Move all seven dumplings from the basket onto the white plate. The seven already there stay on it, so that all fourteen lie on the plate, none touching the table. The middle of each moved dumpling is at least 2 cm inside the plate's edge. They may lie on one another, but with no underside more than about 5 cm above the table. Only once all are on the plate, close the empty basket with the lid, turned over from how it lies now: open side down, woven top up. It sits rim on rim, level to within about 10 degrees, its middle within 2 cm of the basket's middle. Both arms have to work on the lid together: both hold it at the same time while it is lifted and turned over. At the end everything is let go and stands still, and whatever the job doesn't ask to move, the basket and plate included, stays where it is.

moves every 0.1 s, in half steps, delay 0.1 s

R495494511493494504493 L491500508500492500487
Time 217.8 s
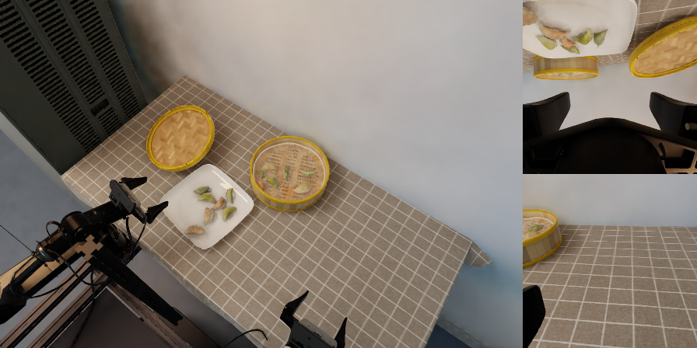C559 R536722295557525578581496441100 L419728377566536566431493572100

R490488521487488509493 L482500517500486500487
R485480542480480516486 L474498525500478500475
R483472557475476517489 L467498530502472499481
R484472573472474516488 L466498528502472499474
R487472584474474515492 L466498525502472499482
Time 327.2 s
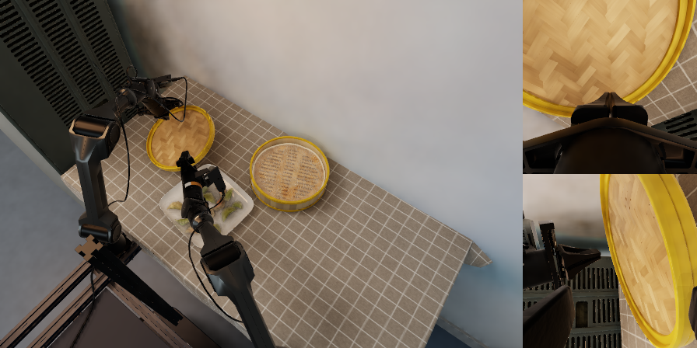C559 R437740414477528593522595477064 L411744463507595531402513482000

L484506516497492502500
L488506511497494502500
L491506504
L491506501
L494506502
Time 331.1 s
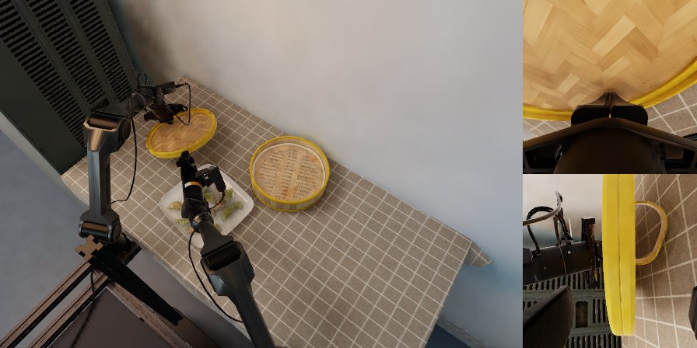C559 R437740414477528593522595477064 L410759471505595531403512478000

R494500523493502493500 L502504496
R493508529490502492500 L502504496
R489516529488498493500 L501504497
R490520531488496496500 L501504497
R490520531494496499500 L501504497
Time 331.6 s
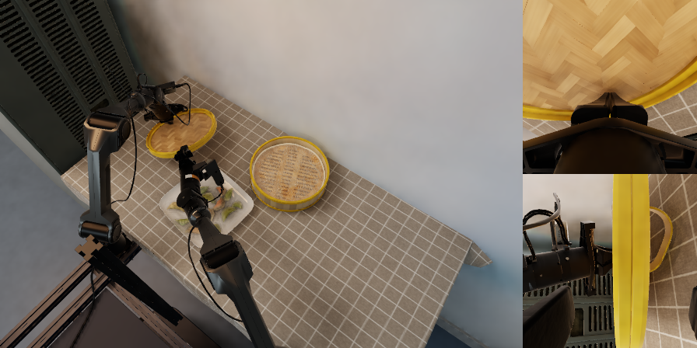C559 R436740419479532592526593473064 L410759471505595531403512478000

R491516530501496502500 L501504497
R492514527505498504500 L501504497
R491512523505498504500 L501504497
R492508520505498504500
R492506520505496504500
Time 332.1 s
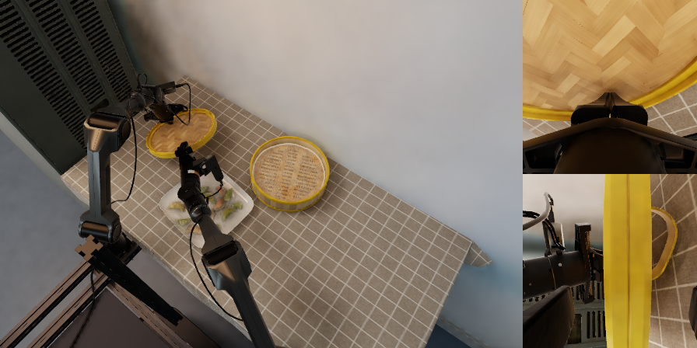C559 R434742425479529593524594476064 L410759471505595531403512478000

R493506519505498504500
R492508517
R495508511503498501460
R496506505500496500460
R497504502500496500460
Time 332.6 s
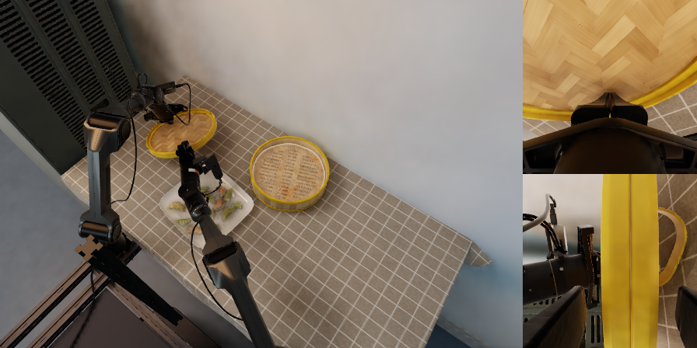C559 R434743427479527594522595478030 L410759471505595531403512478000

R497502502500496500470
R497504502500498500475
R497504502500498500475
R497504502500498500475
L499502496
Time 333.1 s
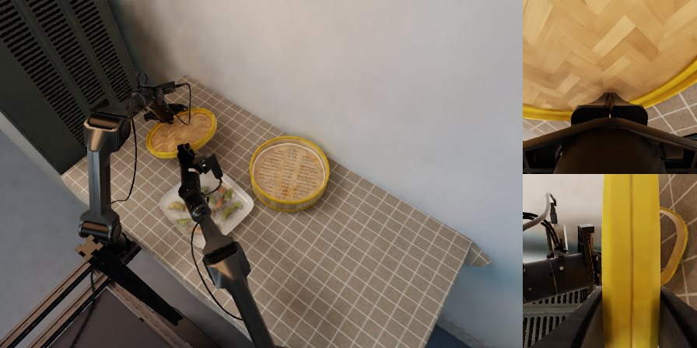C559 R434743428479526594523595479025 L410759471505595531403512478000

L499502496
L499502496
L499502496
hold
hold
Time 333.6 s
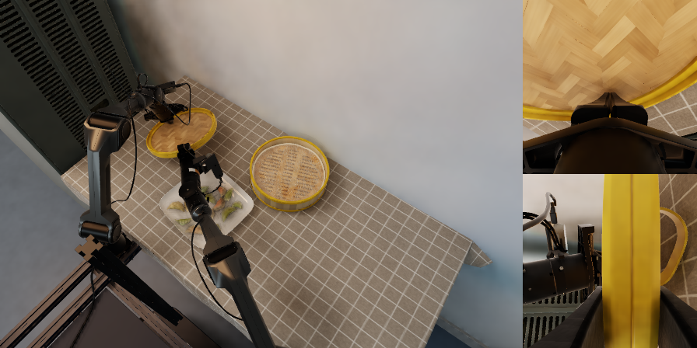C559 R434743428479526594523595479025 L410759471505595531403512478000

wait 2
R497500499 L496474498504500499500
R497500499 L493448497509498499500
R495496496501498494490 L503424491512500499527
R493494493505500489490 L512402492516504502527
R492494491505500487490 L513392501520504501518
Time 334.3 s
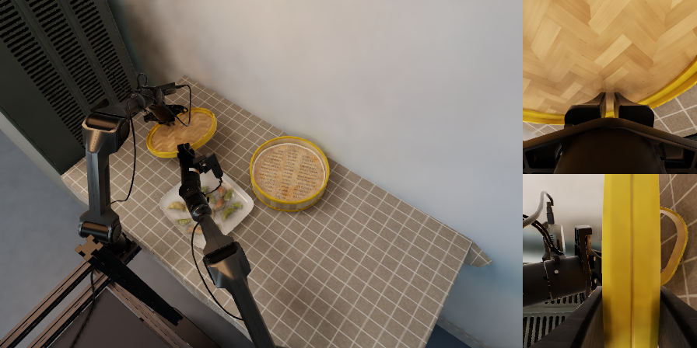C559 R434743428478526594523595479025 L412757467505595529403512479016

R489490488507500481490 L520386501522506504531
R490486485509500474490 L525384498523508506529
R490482482509500474490 L523394499522508507515
R490480482511500473490 L527394497522508507500
R492478481513502472490 L527392494522506507500
